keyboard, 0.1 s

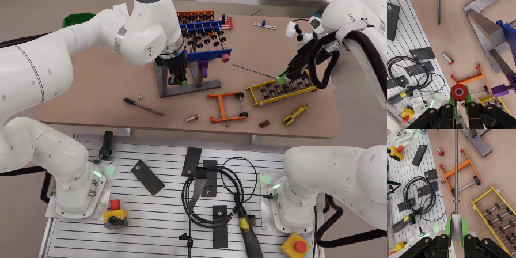R 312 810 542, -54 83 -16, 30 37 88, 14. L -26 803 524, 20 98 -4, 23 -1 97, 12. Camera 1010, 1 92 40, 100 -1 0

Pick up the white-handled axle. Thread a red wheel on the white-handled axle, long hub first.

R> a6 r8 s8 i1 q3 j2 x14 L> d21 r13 w5 k3 q2 l4 x12
